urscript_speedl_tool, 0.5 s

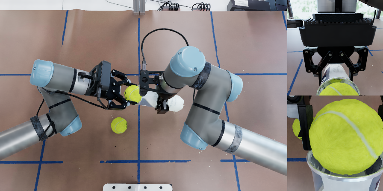R 59 692 243, -18 98 0, 0 0 100, 74. L -28 630 242, 85 53 -1, -1 0 -100, 65. Camera 807, 1 94 35, 100 -1 0

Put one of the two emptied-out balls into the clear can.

speedl(in_tool([0.000, 0.000, 0.000, 0.00, 0.00, 0.00]), a=5) # right
rq_move(155) # right
speedl(in_tool([0.000, 0.001, -0.001, 0.00, 0.00, 0.00]), a=5) # left
rq_move(162) # left
